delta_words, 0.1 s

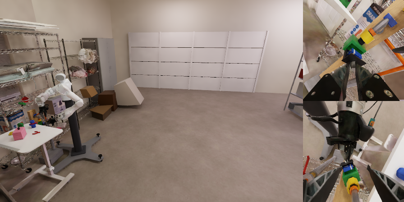R -1523 1006 2012, 13 98 -16, 14 -18 -97, 71. L -1518 1108 2033, -93 35 -6, -30 -70 64, 14. Camera 1026, 0 35 94, 100 0 0

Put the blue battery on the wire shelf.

R left 9 down 11 away 2 tipaway 1 ccw 6 tipleft 6 open 1 L right 0 close 14
